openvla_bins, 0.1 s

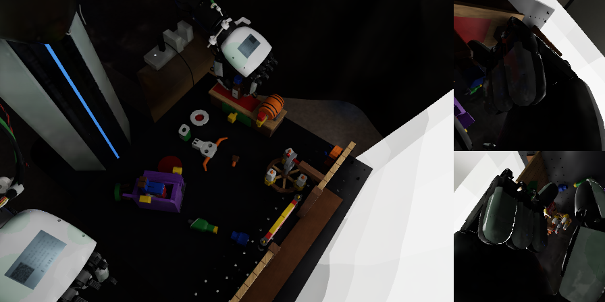R -199 157 426, 24 13 96, -82 -50 28, 22, tips 38 96 69, 40 49 74, 24 75 5, 40 72 -8, 55 71 -20. L 26 -150 755, -19 71 68, 84 47 -26, 25, tips 18 -98 80, 18 -46 82, 14 -73 18, 31 -74 7, 48 -74 -3. Camera 665, 0 -48 -88

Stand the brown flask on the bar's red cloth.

128 128 128 128 128 128 76 128 128 128 128 128 128 128 128 128 128 128 128 128 128 128 128 128 128 128 128 128 93 128 128 128 128 128 128 128 128 128 128 128 128 128 128 128
